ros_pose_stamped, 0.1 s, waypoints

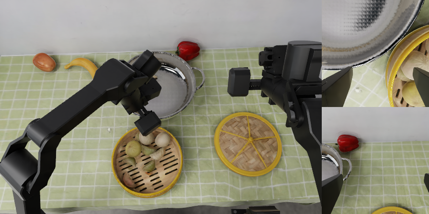R 354 -296 289, 76 0 -65, 0 -100 0, 86. L 327 21 125, 10 -8 -99, -83 -56 -4, 65. Camera 26 -47 806, 42 0 -91, -2 -100 -1
right_pose: {position: {x: 0.3536, y: -0.2956, z: 0.2886}, orientation: {x: 0.908, y: 0.001, z: 0.420, w: 0.002}}
right_gripper: {position: 0.0860}
left_pose: {position: {x: 0.3265, y: 0.0205, z: 0.1255}, orientation: {x: 0.881, y: -0.468, z: 0.062, w: 0.012}}
left_gripper: {position: 0.0648}

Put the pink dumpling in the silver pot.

right_pose: {position: {x: 0.3536, y: -0.2952, z: 0.2886}, orientation: {x: 0.908, y: 0.002, z: 0.420, w: 0.002}}
left_pose: {position: {x: 0.2885, y: 0.0201, z: 0.1257}, orientation: {x: 0.881, y: -0.467, z: 0.071, w: 0.016}}
